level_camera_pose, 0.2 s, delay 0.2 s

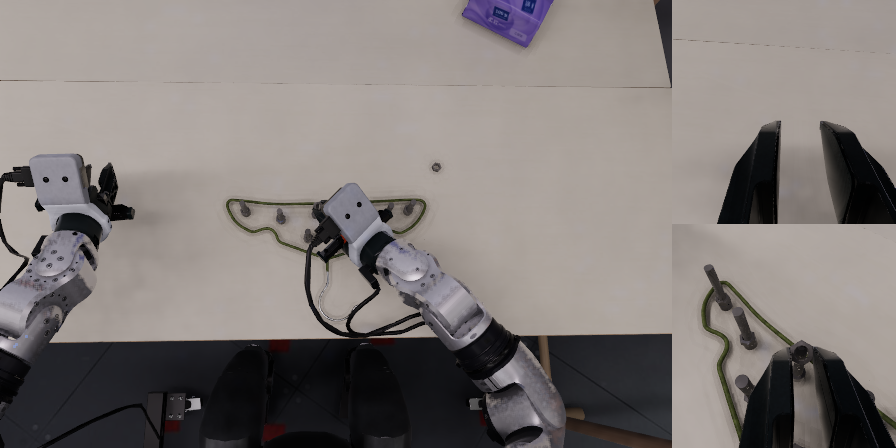R 13 658 192, -60 52 61, 71 1 70, 12. L -279 626 231, -8 49 87, 100 0 10, 22. Camera 719, 5 97 25, 100 -5 0
R503665298440552561571501570012 L430657308492549587600500510022

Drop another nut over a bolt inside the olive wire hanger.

R502666299441554560571501570000 L430657308491548587600500510022
